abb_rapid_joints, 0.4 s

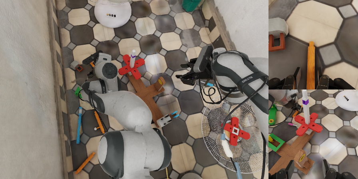R joints -18 -4 6 -135 56 136 -104, 565 -229 273, 41 49 -77, 77 -64 0, 60. L joints -35 55 31 -99 -22 171 -25, 757 183 25, 45 23 -87, 44 -90 -1, 38. Camera 308 115 1003, 27 -14 -95, -21 -97 8
T_ROB_R: MoveAbsJ [-18.3,-3.6,5.6,-134.7,55.7,136.3,-103.7], vmax, fine, tool0;
T_ROB_R: g_MoveTo 60.0;
T_ROB_L: MoveAbsJ [-34.5,54.7,30.7,-99.4,-21.8,171.1,-25.5], vmax, fine, tool0;
T_ROB_L: g_MoveTo 37.6;

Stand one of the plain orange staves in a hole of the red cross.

T_ROB_R: g_MoveTo 60.1;
T_ROB_L: MoveAbsJ [-33.0,56.0,29.4,-97.6,-22.1,171.6,-25.0], vmax, fine, tool0;
T_ROB_L: g_MoveTo 0.1;
